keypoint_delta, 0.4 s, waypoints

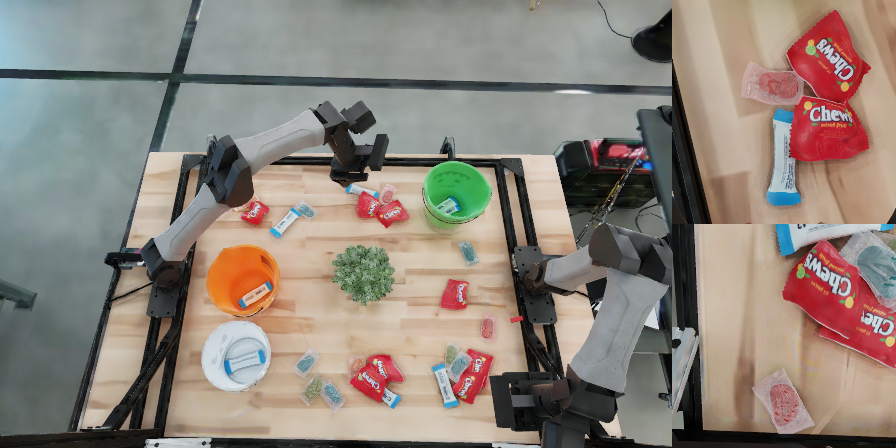R 421 978 24, -13 99 1, -1 -2 100, 58. L 21 979 586, 37 92 -10, -27 0 -96, 49. Camera 1045, -1 91 41, 100 1 0

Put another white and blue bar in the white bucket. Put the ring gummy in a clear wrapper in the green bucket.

R474523506542502502522501501 L497544502520487486525489484
